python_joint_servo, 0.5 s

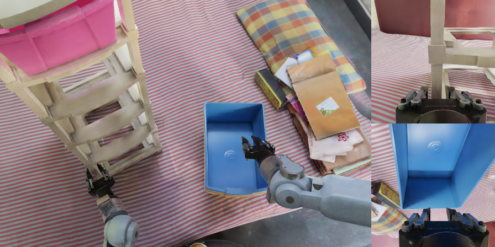R joints -125 -13 81 142 -59 0 -58, 437 -226 272, 73 4 -68, 5 99 11, 32. L joints 78 -69 -19 -117 -29 17 -43, 484 317 132, 88 34 -35, 36 -93 -1, 33. Camera 106 45 1241, 40 -7 -91, -19 -98 0
right.servo_j([-2.181, -0.228, 1.411, 2.477, -1.025, 0.009, -1.020])
right.gripper.move(0.032)
left.servo_j([1.363, -1.199, -0.323, -2.034, -0.511, 0.296, -0.752])
left.gripper.move(0.033)

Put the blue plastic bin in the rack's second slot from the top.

right.servo_j([-2.190, -0.004, 1.360, 2.466, -1.113, 0.106, -0.958])
right.gripper.move(0.031)
left.gripper.move(0.034)
